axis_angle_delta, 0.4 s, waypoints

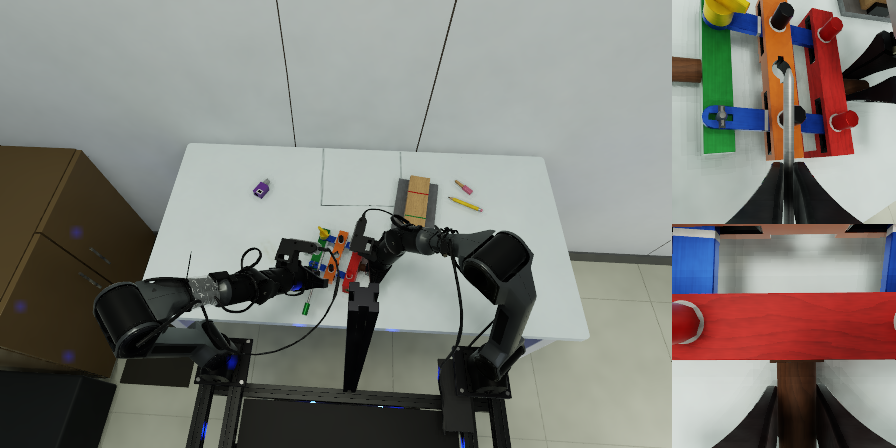R 244 -48 28, 6 24 -97, 97 -25 0, 20. L 191 98 106, 41 -50 -76, -32 -86 40, 5. Camera -179 21 1016, 49 3 -87, 4 -100 -1

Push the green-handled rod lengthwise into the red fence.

right gripper: 0.0
left position: -9.4 -5.4 -6.9; rotation: -0.12 0.96 -0.26 13.8; gripper: 0.0
